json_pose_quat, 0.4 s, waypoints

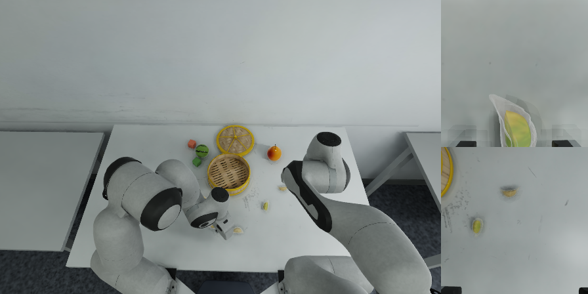R 320 -299 296, -4 -1 -100, 0 -100 1, 78. L 243 65 23, -11 13 -99, -74 -67 -1, 51. Camera -115 1 1185, 56 3 -83, 2 -100 -2
{"right": {"position": [0.320, -0.299, 0.296], "rotation": [0.003, 1.000, 0.001, -0.022], "gripper": 0.078}, "left": {"position": [0.243, 0.065, 0.023], "rotation": [0.038, -0.911, 0.404, 0.075], "gripper": 0.051}}

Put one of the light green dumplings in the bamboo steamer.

{"left": {"position": [0.247, 0.059, 0.015], "rotation": [0.036, -0.911, 0.403, 0.080], "gripper": 0.052}}
